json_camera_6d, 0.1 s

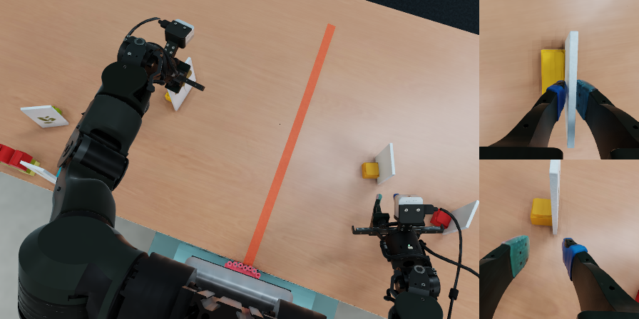R 298 80 858, 2 -68 73, 100 -2 -4, 27. L -129 -176 913, 19 -2 98, 88 45 -16, 5. Camera 915, 0 -28 -96
{"right": {"position": [0.298, 0.080, 0.858], "rotation": [-0.046, -0.734, -0.678, 0.999, -0.023, -0.043], "gripper": 0.027}, "left": {"position": [-0.129, -0.176, 0.913], "rotation": [0.435, -0.894, -0.108, 0.879, 0.448, -0.164], "gripper": 0.005}}

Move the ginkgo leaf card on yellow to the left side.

{"right": {"position": [0.298, 0.080, 0.858], "rotation": [-0.046, -0.733, -0.678, 0.999, -0.023, -0.042], "gripper": 0.027}, "left": {"position": [-0.126, -0.173, 0.914], "rotation": [0.444, -0.891, -0.101, 0.875, 0.455, -0.164], "gripper": 0.000}}
